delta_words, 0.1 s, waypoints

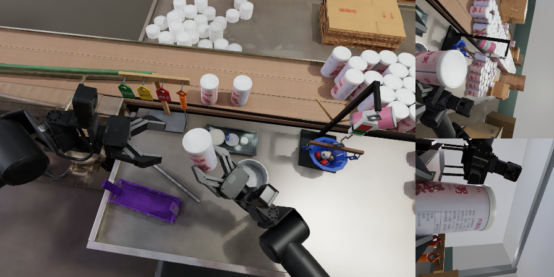R -10 552 207, -74 -34 58, 62 0 79, 63. L -102 475 216, 97 23 -2, 2 -17 -99, 83. Camera 785, 0 90 43, 100 0 0

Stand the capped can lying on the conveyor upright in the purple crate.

R left 1 near 1 tipaway 0 close 41 L right 21 down 5 near 1 tipaway 0 open 1
